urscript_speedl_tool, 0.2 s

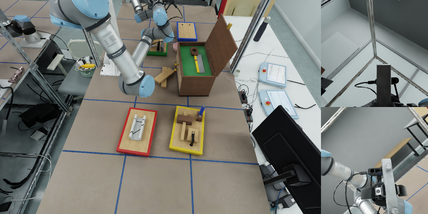R -13 511 1225, -6 16 99, 72 69 -7, 63. L 11 519 1309, 33 -36 -87, -76 -65 -2, 20. Camera 1006, 1 82 57, 100 -1 0

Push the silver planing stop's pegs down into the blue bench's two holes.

speedl(in_tool([0.000, 0.000, 0.000, 0.00, 0.00, 0.00]), a=5) # right
rq_move(74) # right
speedl(in_tool([0.036, -0.272, -0.182, 0.72, -0.78, 0.57]), a=5) # left
rq_move(254) # left
